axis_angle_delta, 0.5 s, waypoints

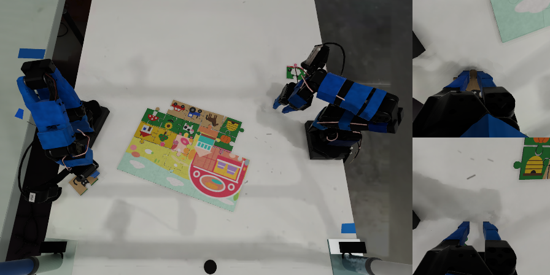R 69 -191 59, 11 18 -98, 28 94 20, 17. L -136 266 12, -4 -1 -100, -59 -81 3, 10. Camera -262 -18 636, 37 2 -93, 8 -100 1

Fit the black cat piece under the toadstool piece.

right position: 0.0 0.0 0.0; rotation: 0.85 -0.52 0.00 0.1; gripper: 1.7
left position: 0.1 -0.3 1.3; rotation: 0.26 -0.96 -0.11 5.0; gripper: 0.9
